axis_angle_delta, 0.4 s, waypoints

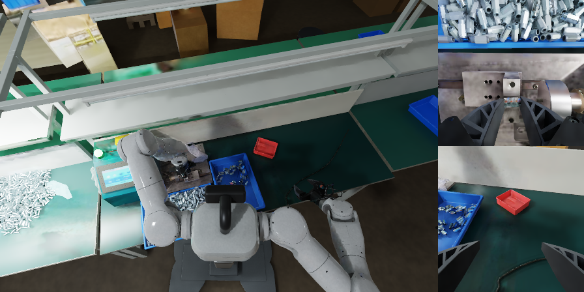R 262 -407 221, 76 33 -56, 39 -92 -1, 80. L 374 232 104, 0 0 -100, -27 96 0, 27. Camera -166 8 1314, 52 2 -85, 1 -100 -1

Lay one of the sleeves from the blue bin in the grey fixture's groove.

left position: 0.0 -0.2 0.8; rotation: -0.50 0.04 -0.87 0.9; gripper: 4.2
